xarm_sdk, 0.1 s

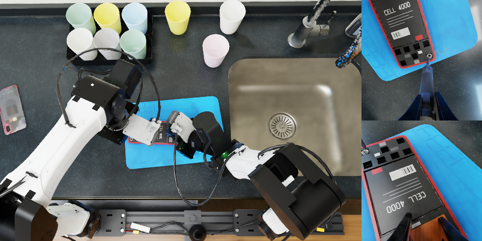R 253 23 25, 35 72 -60, 90 -44 -1, 26. L 240 144 128, -1 1 -100, -91 42 2, 14. Camera 55 -14 887, 26 1 -96, 0 -100 -1
right.set_servo_cartesian([253.5, 23.3, 25.0, -179.2, -53.2, 63.0])
right.set_gripper_position(227)
left.set_servo_cartesian([239.9, 143.7, 127.7, 179.0, 0.3, -114.6])
left.set_gripper_position(121)

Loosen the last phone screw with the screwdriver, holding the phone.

right.set_servo_cartesian([253.1, 19.4, 17.1, -179.5, -51.5, 62.2])
right.set_gripper_position(234)
left.set_servo_cartesian([240.0, 143.7, 123.9, 178.6, 0.1, -114.6])
left.set_gripper_position(0)
